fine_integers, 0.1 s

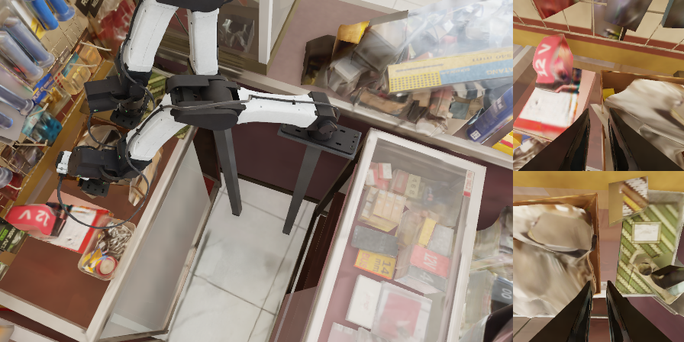R 136 -354 164, 0 -37 -93, -100 -4 2, 22. L 330 -399 129, 19 -73 -66, -96 -26 2, 27. Camera 494 158 1049, -36 -14 -92, -36 93 0
13608,-35399,16413,20515,-19643,3790,2245,33011,-39923,12863,19729,-14944,8737,2715

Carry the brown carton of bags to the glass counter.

13735,-35605,16510,20516,-19635,3882,2197,32735,-40790,13336,19364,-15084,8844,2651
